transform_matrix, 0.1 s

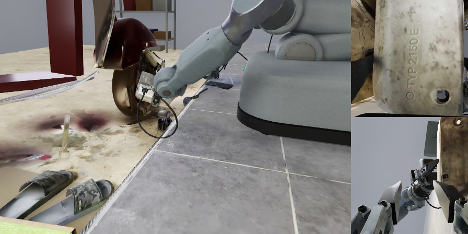R 339 -7 334, 32 93 17, 17 12 -98, 41. L 394 112 263, 46 -80 -38, -13 -48 86, 97. Camera 1 1078 578, 28 -88 -39, -95 -31 1
right matrix: 0.934 0.167 0.315 0.339 -0.337 0.122 0.934 -0.007 0.117 -0.978 0.171 0.334; gripper: 0.041
left matrix: 0.879 -0.134 0.458 0.394 0.345 -0.484 -0.804 0.112 0.329 0.865 -0.379 0.263; gripper: 0.097

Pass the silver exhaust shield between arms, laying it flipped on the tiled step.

right matrix: 0.934 0.167 0.316 0.339 -0.338 0.122 0.933 -0.007 0.118 -0.978 0.170 0.334
left matrix: 0.869 -0.150 0.471 0.381 0.404 -0.335 -0.851 0.103 0.285 0.930 -0.231 0.298; gripper: 0.087
